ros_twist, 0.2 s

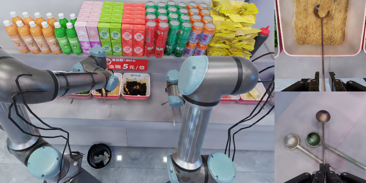R 484 -254 52, 12 -19 -97, -83 -56 1, 5. L 444 200 146, -21 0 -98, -1 -100 1, 23. Camera -132 1 1052, 56 -1 -83, 2 -100 3

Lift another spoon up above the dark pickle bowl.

right_twist: {linear: {x: 0.000, y: 0.000, z: 0.013}, angular: {x: 0.00, y: 0.00, z: 0.00}}
right_gripper: {position: 0.000}
left_twist: {linear: {x: -0.001, y: 0.000, z: 0.007}, angular: {x: 0.00, y: 0.00, z: 0.00}}
left_gripper: {position: 0.023}
